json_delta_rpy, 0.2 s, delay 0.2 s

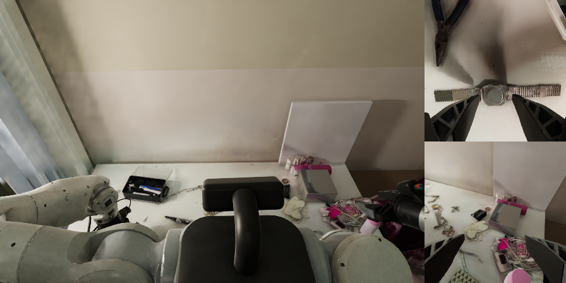R 252 -405 245, 76 30 -58, 38 -93 1, 80. L 264 378 31, -1 1 -100, -81 58 2, 43. Camera -191 43 876, 75 1 -67, -1 -100 -1

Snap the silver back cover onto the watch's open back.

{"left": {"position": {"x": -0.4, "y": 0.0, "z": 10.9}, "rotation": {"roll": -0.1, "pitch": 0.1, "yaw": 0.1}, "grip": 0.55}}
